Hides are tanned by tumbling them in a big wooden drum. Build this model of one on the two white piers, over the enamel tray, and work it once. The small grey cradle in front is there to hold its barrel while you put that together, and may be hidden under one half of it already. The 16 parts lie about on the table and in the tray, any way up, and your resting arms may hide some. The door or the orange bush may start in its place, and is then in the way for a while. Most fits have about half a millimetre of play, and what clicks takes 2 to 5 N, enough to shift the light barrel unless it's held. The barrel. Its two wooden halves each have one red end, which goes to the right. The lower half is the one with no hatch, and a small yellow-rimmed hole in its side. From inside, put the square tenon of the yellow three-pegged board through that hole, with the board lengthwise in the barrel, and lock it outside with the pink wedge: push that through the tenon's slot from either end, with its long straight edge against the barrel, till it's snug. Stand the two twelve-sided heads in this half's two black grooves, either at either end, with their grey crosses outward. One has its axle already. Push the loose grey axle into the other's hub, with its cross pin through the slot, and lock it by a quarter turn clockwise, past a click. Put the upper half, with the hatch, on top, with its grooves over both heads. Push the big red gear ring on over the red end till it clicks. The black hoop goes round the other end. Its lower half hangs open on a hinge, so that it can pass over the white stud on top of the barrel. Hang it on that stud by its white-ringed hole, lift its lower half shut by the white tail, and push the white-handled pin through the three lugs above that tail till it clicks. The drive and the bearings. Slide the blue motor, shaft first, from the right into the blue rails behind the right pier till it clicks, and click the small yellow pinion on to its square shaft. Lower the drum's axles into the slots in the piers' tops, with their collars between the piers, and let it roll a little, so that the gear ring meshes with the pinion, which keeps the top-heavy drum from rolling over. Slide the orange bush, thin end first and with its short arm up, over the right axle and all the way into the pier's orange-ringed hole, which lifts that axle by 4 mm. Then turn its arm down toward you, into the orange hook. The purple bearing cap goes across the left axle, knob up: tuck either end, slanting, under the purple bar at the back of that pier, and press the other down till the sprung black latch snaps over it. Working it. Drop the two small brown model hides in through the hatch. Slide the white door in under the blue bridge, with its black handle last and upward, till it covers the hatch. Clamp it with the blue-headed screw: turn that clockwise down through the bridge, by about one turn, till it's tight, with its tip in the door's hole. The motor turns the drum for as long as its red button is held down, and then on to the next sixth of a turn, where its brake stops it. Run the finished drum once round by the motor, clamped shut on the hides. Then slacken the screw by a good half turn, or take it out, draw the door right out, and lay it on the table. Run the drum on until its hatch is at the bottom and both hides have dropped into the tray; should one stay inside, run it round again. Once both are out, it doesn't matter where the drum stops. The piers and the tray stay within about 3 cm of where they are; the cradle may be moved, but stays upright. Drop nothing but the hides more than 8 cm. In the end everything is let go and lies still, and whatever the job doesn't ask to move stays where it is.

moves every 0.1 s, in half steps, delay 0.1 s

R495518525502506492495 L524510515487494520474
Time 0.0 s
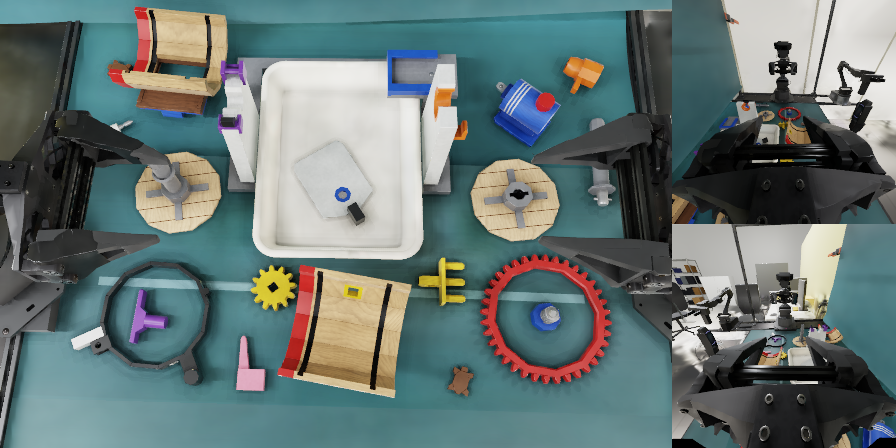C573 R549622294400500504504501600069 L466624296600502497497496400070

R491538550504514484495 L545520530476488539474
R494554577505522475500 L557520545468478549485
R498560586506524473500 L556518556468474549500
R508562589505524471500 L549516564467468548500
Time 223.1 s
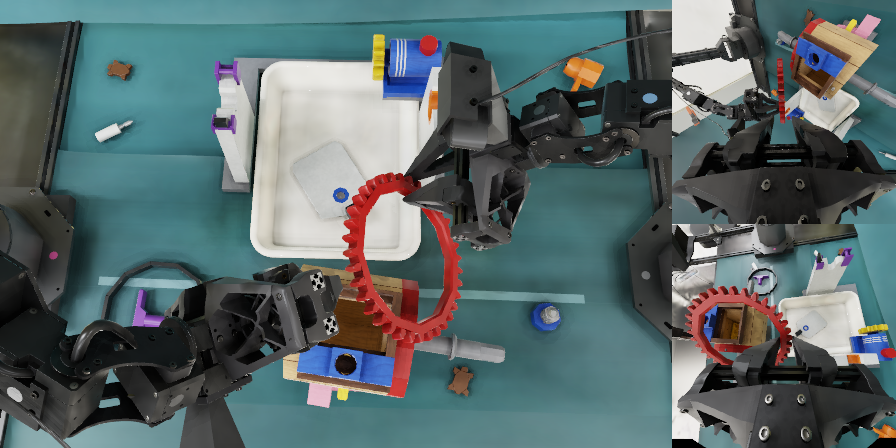C573 R523645305431572500509508599019 L503624275565566538429570501030

L498494504
L498496504
hold
hold
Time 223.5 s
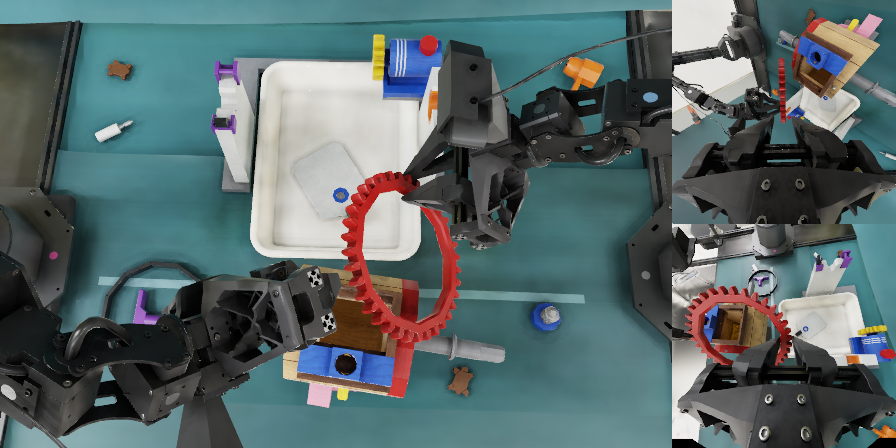C573 R523645305431572500509508599019 L502623276565565538429571501030

hold
L511512509
L522524514501500498500
L527530517
L523538513
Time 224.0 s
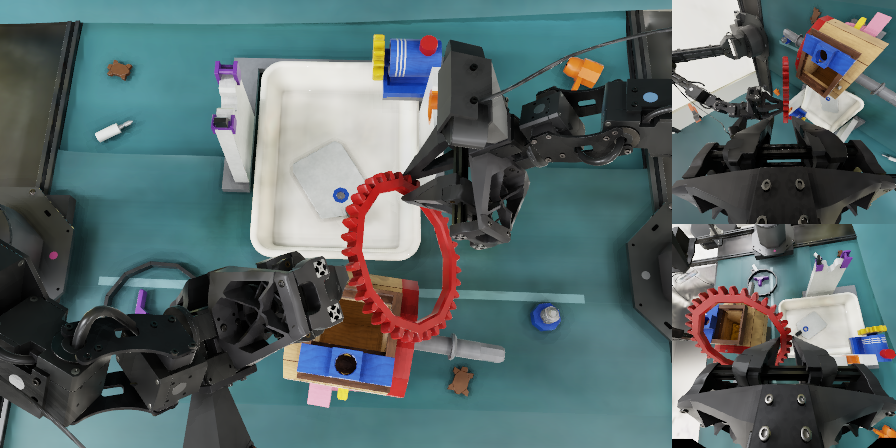C573 R523645305431572500509508599019 L505623277567564538431572500030

L514534508
L511532506
L509532505
L510534508
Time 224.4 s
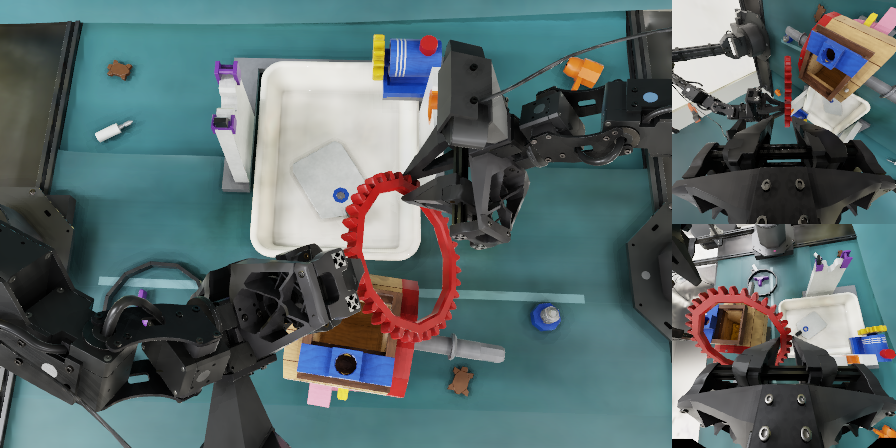C573 R523645305431572500509508599019 L507625279567563538432573500030

L511534506
L511534506
L510534508
L507528504
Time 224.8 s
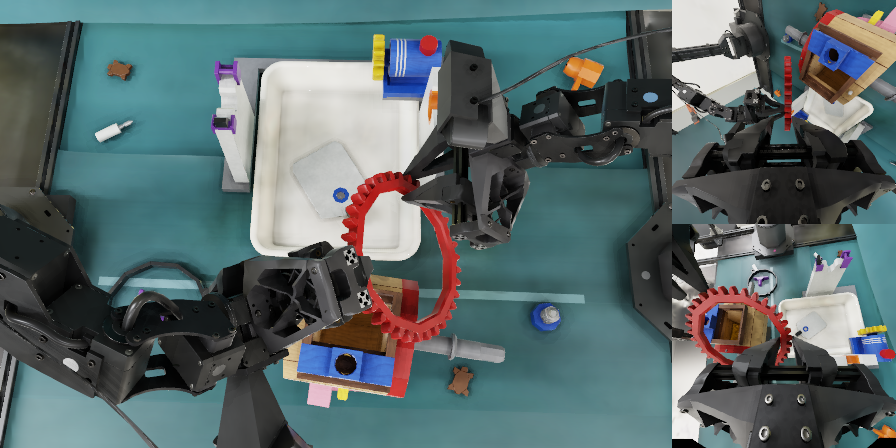C573 R523645305431572500509508599019 L509627280568563538431573500030

L503524504
L500522500
L498522499
L498522499
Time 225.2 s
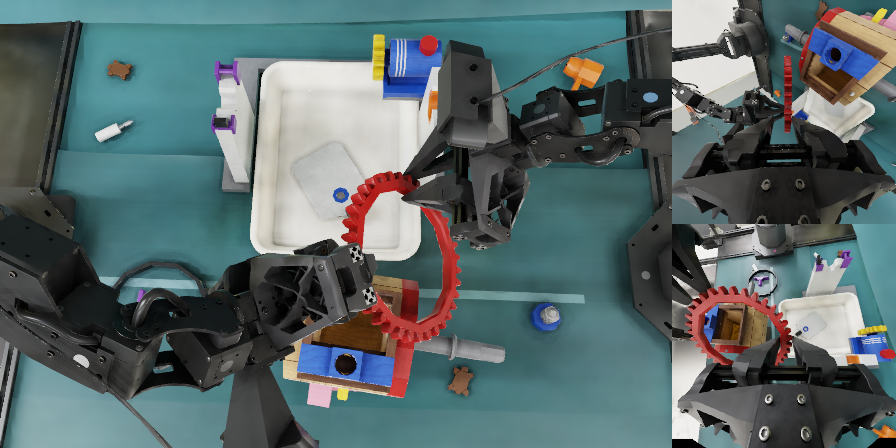C573 R523645305431572500509508599019 L510628281567563538431573500030

L498516499
L498510499
L500504500
L500502500500498500470
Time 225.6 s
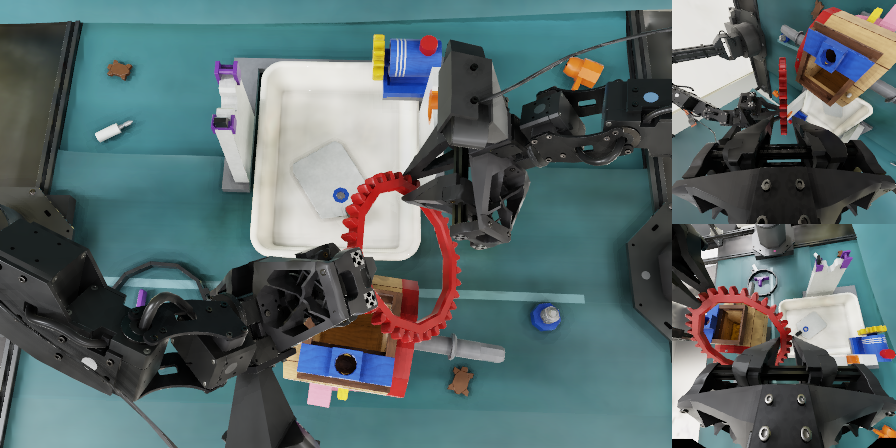C573 R523645305431572500509508599019 L510630281566564539430572501030

L501500498500500500470
L500500500500500500483
L500498500500500500489
L499498497500500500489
